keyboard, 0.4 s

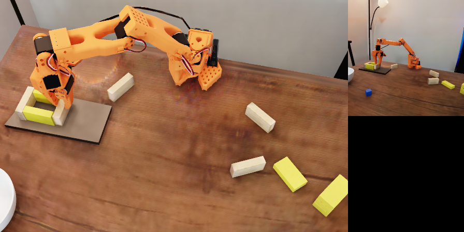R -206 654 443, -3 100 0, -97 -3 22, 14. Camera 700, 0 84 54, 100 0 0

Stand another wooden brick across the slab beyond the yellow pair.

> a2 f2 s1 x14
